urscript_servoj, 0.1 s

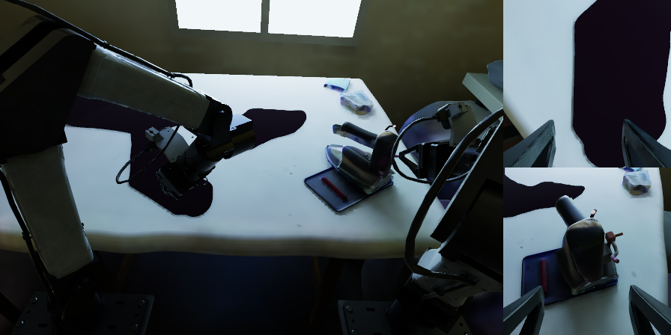R joints -42 62 36 -22 -49 -39, 281 -351 174, 83 28 -49, 30 -95 -3, 71. L joints -44 98 61 -60 -38 -103, 261 163 91, 36 51 -78, 83 -56 2, 54. Camera -219 -2 542, 77 0 -64, 2 -100 2
servoj([-0.7292, 1.0798, 0.6229, -0.3924, -0.8635, -0.6772]) # right
rq_move(71) # right
servoj([-0.7629, 1.7018, 1.0589, -1.0429, -0.6619, -1.7935]) # left
rq_move(114) # left

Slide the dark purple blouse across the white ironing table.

servoj([-0.7294, 1.0486, 0.6455, -0.3818, -0.8832, -0.6901]) # right
rq_move(69) # right
servoj([-0.7680, 1.7071, 1.0544, -1.0739, -0.6838, -1.8030]) # left
rq_move(116) # left
